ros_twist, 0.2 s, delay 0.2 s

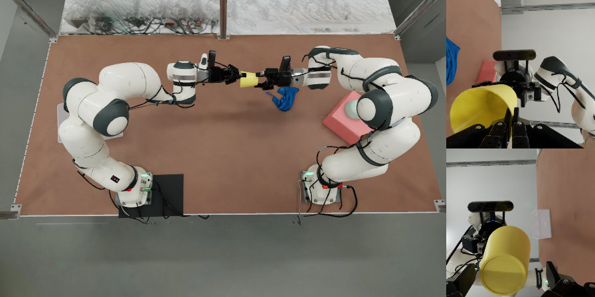R 450 -141 286, -1 100 -5, -3 -6 -100, 88. L 451 -82 326, 1 -99 -10, 0 -10 99, 6. Camera -165 30 1238, 27 -1 -96, -1 -100 0

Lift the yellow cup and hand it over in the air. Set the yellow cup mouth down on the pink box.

right_twist: {linear: {x: -0.001, y: -0.005, z: -0.001}, angular: {x: -0.03, y: 0.01, z: 0.00}}
right_gripper: {position: 0.089}
left_twist: {linear: {x: 0.000, y: 0.000, z: -0.001}, angular: {x: 0.00, y: 0.00, z: 0.00}}
left_gripper: {position: 0.000}
